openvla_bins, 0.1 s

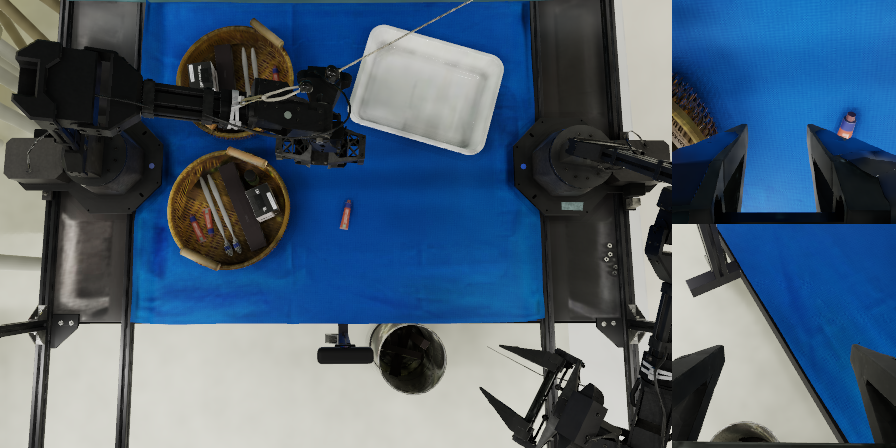R 258 234 733, -74 -35 58, 49 -87 10, 69. L -31 -121 869, -3 12 99, 100 6 2, 31. Camera 958, 1 -12 -99

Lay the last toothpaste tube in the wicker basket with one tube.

128 128 128 128 128 128 255 133 135 128 128 128 130 118
